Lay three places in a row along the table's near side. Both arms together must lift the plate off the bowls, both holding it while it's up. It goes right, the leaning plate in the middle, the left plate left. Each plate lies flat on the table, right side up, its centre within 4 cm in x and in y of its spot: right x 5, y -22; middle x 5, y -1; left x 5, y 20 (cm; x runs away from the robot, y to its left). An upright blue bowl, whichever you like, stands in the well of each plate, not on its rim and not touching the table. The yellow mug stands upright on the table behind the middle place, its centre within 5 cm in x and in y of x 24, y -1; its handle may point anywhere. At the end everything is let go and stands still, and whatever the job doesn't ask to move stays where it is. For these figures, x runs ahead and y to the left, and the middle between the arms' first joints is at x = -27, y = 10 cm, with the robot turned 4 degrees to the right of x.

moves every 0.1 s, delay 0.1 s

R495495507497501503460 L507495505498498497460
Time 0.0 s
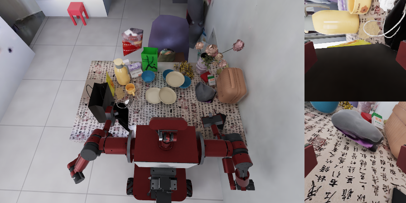C563 R622820389501536593595469510091e639804247 L415805393503538593500593462092e363799272

R493490514494503506460 L512488512497495494460
R488483523492505509466 L520481519497493490466
R484479529490505511478 L526477522495491487478
R481476532489505512494 L530474525494490486494
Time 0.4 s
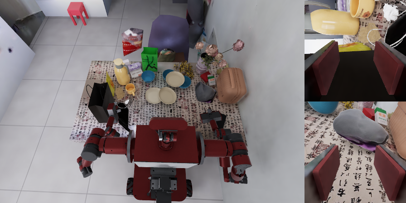C563 R617815398502548588598482508035e631811265 L423800399500545589515588455035e378808287

R479475533488506513500 L532472526495490485500
R479473534488506514500 L532471527495490485500
R479473534488506513500 L531472526494490485500
R478474534488506513500 L532472526494489485500
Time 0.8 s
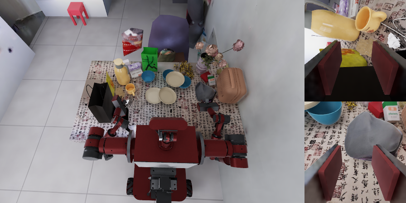C563 R609805412499564577600502500033e616814302 L437789409498555584541577450034e411814316

R478474533487506514500 L532472526494489485500e575479557
R479474532488506513500 L530472525495490485500e567474547
R479475531489505512500 L529474523495490486500
R484480525492504509500 L523480518495493489500
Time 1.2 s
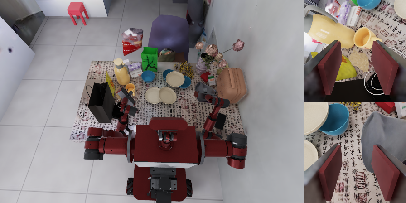C563 R600793427491577564597521488033e604804335 L452778419499564577564559452034e439805338

R487485518494503507500 L517484514496495492500
R493492509496501504500 L508491508498496496500
R498497502 L501496503
L499500501
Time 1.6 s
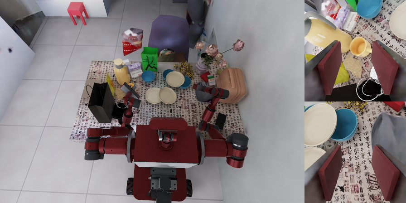C563 R597790431489579561596525485033e601798344 L456774422500566575569555452034e447799344

hold
L498499502
L498499502
hold
hold
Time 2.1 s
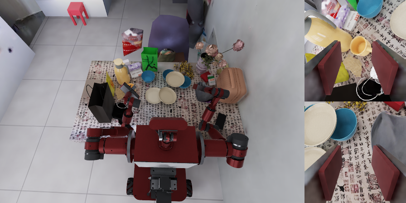C563 R598790431489579560595525485033e601798345 L455775422499567575569554452034e447799344

hold
R500501503e500500500
R499504510499501502500e499497504
R498508518497503505500e497493508
R497511526495504506500e496489513
R494514531494504507500e495486516
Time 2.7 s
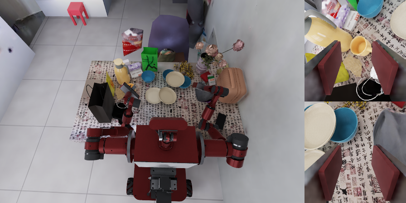C563 R597795440485581556593532479033e600794349 L455775422499567575569554453034e447799344

R491517533493504508500e494484517
R487519534492504509500e494482519
R483520533492504509500e494481519
R480521530492504508500e494480518
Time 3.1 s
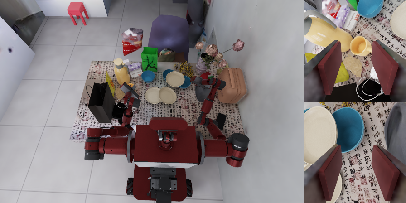C563 R591804454477585547586540468033e598787356 L455775422499567575569554453034e447799344

R476520525492503508500e494480517
R474518521492502507500e494481515
R476516516493501506500e495483513
R478512512495501505500e496486510
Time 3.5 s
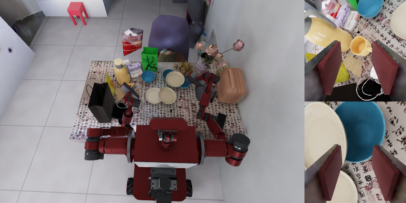C563 R582811462470587539581545462033e596780362 L455775422499567575569554453034e447799344

R482509508496501503500e497490507
R489505504e498494504
R497501501e499498501
hold
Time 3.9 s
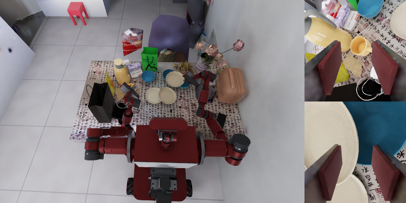C563 R577814464468587537579546459033e595777364 L455775422499567575569554453034e447799344

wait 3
L502500502e500500499
L507499508501499498500e500499501
L513499515501499497500e501497504
L519499522501498496500e503493508
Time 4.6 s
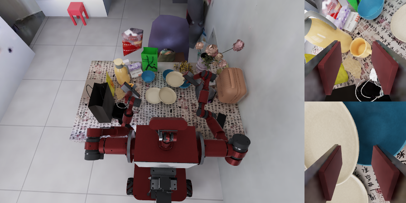C563 R577814464468587537579546459033e595777364 L459775427500566575572552455034e448798346

L525499529501497494500e504491511
L531501534500497493500e505488514
L535504537499497492500e506486515
L538507539498496490500e507484516
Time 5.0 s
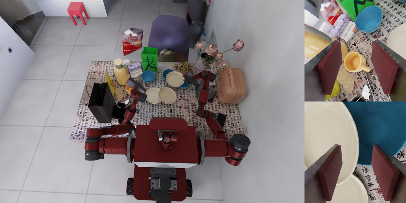C563 R577814464468587537579546459033e595777364 L474776441503567575580543458034e450793351

L541511540497495487500e507483517
L543515539496495485500e507482517
L543519537494494484500e507481517
L543523535492493483500e508479517
